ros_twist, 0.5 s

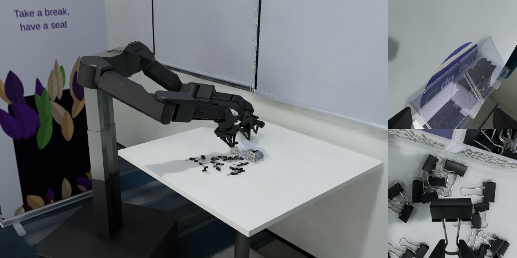R 558 19 91, 24 21 -95, 95 -27 18, 10. L 598 263 58, 40 -72 -56, 62 -24 75, 60. Camera 987 -1670 802, -32 88 -34, 94 34 0

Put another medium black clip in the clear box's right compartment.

right_twist: {linear: {x: 0.036, y: 0.014, z: 0.008}, angular: {x: -0.04, y: -0.33, z: 0.61}}
right_gripper: {position: 0.000}
left_twist: {linear: {x: 0.000, y: 0.000, z: 0.000}, angular: {x: 0.00, y: 0.00, z: 0.00}}
left_gripper: {position: 0.061}
